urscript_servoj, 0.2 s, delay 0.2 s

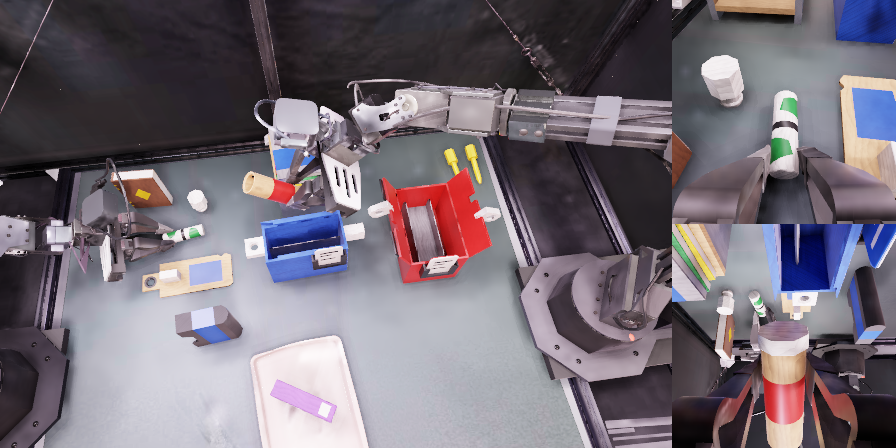R joints -32 3 16 39 37 -56, 193 -15 199, -1 72 -70, -100 0 1, 29. L joints 70 13 60 -108 45 159, 240 225 17, 15 -81 -57, -98 -18 0, 18. Camera -122 -38 732, 43 -6 -90, -14 -99 0
servoj([-0.5501, 0.0461, 0.2846, 0.6722, 0.6373, -0.9694]) # right
rq_move(116) # right
servoj([1.2301, 0.2294, 1.0435, -1.8774, 0.7847, 2.7739]) # left
rq_move(171) # left

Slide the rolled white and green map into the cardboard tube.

rq_move(170) # right
servoj([1.2244, 0.1318, 1.0455, -1.8017, 0.7533, 2.6478]) # left
rq_move(214) # left
